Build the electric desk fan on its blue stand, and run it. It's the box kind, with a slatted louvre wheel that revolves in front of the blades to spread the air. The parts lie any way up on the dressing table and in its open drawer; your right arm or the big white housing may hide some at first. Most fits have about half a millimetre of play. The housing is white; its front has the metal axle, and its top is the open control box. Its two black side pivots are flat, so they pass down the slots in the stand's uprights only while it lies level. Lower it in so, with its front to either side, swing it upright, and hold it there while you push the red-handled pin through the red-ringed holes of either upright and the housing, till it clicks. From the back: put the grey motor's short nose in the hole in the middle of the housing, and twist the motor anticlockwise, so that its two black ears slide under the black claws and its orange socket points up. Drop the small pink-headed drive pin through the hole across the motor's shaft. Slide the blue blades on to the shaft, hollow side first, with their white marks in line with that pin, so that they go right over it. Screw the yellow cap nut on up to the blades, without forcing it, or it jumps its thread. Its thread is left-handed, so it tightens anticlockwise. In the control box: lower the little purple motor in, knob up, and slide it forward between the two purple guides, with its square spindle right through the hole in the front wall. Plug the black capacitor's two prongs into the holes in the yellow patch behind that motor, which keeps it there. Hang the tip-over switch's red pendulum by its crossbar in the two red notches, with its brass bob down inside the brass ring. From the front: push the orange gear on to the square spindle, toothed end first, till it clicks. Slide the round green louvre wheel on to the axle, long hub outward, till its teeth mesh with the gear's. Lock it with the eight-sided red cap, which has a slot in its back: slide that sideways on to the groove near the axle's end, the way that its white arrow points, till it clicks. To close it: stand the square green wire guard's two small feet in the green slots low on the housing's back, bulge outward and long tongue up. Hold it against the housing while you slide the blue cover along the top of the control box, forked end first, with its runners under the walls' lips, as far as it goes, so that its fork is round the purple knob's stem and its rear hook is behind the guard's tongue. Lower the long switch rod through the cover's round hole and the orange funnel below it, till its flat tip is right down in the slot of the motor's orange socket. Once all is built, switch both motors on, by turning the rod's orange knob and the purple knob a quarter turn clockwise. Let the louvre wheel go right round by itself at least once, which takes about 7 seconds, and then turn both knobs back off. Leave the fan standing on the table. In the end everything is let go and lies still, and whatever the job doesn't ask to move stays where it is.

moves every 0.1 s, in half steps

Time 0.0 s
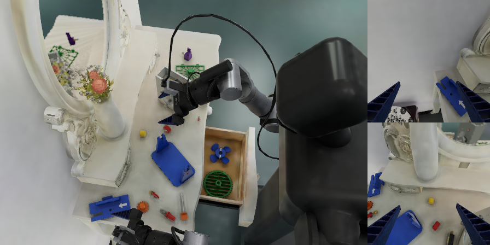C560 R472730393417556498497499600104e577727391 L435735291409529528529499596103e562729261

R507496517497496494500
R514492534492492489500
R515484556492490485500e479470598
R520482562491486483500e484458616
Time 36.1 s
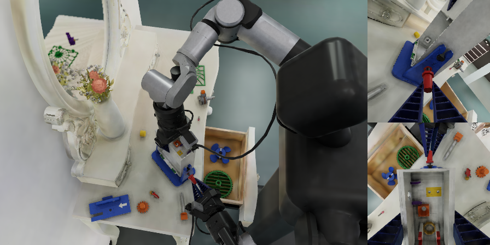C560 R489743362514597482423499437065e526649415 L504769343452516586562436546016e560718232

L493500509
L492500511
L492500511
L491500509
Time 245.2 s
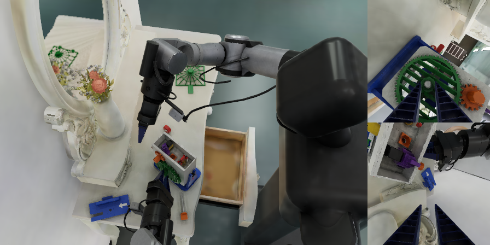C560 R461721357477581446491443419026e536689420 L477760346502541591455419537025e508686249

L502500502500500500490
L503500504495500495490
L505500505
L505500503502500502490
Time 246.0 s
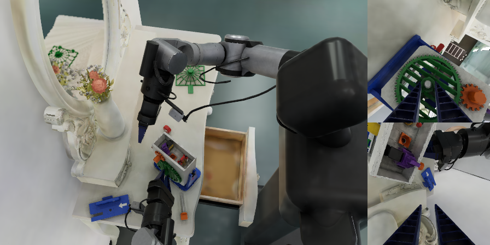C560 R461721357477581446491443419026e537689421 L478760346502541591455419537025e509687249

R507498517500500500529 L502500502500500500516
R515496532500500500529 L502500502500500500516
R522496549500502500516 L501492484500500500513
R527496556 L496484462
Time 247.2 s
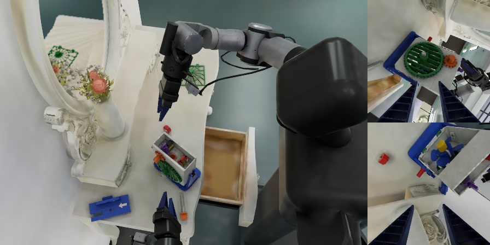C560 R474731386476584452522456413054e557691434 L482745320489532594462411526040e522677223

R516554536515474518500 L509466442509490509500
R516556534515476516500 L511468440507490507500
R513558532515476516500e530524497 L511466440507492507500
R513558532515476516500e530526495 L511466442507492509500
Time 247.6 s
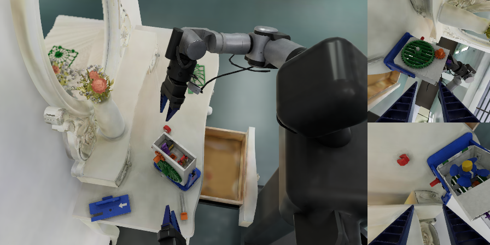C560 R477743393474586457545471415054e563695435 L484738308482525595466408518040e530673214

R513558530515476518500 L509468440507492509500
R515558530515476518500 L511468440507492507500
R515560528515476516500 L509468440507490507500
R515558528514478514500 L509468442507492507500
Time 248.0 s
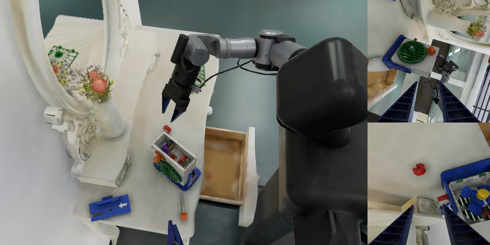C560 R480755399469587461563488423054e569698435 L487731295475518595471405510040e537668209

R511536517507488509500 L506482465503494506500
R508532513507488507500 L502490475501496504500
R504534515510484511500 L502486477503496504500
R506536515507488509500 L500488474503496504500
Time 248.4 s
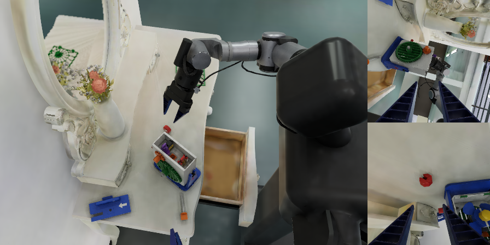C560 R481762402467587463572498430054e572700434 L488728290472515595474404507040e540665208

R506526511505492505500 L501492482
R503522506502494502500 L498496486
R501520504502496502500 L496498490500498502500
R498518500 L496498490
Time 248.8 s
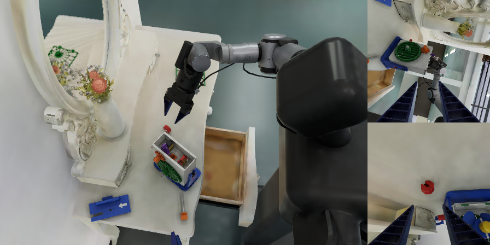C560 R481766403466587464574501433054e573701433 L489727288471514595475403506040e541664207

R500516502502498502500 L497498492
R500514502 L497498492
R500514502 L497498492
R500514500500498502500 L497500492
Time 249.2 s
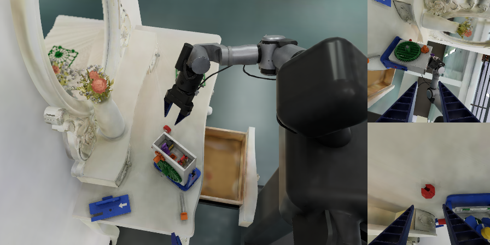C560 R481769403466587464575502434054e573702433 L489727288471513595475403506040e541664207

R500510500 L497500492
R500506502 L497500494
L495500497
L495500497
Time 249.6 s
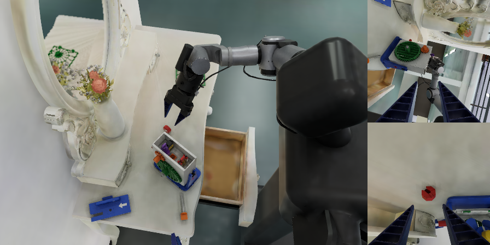C560 R481770404466587464575503434054e573703432 L489727287471513595475403506040e541664207

L497500496
L497500496
L495500497
L495500497
L497500496
L497500496
L497500496
L495500497
L495500497
hold
R495516493500500502500
R490530485
R496522490
R493516495500500502500
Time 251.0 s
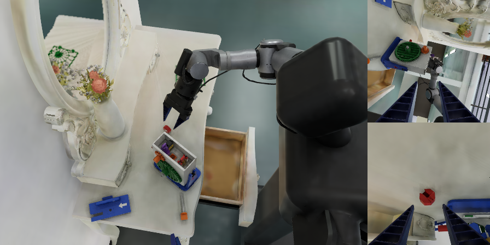C560 R479774402465586464575503434054e572705430 L488727287471514595475403506040e541664207

R491520493
R494522491
R495512497
R496510499
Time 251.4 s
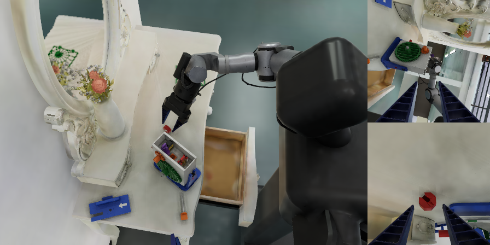C560 R478777400464586464575504434054e571706429 L488727287471514595475403506040e541664207

R495510497
R495512497
R495510497
R495510497
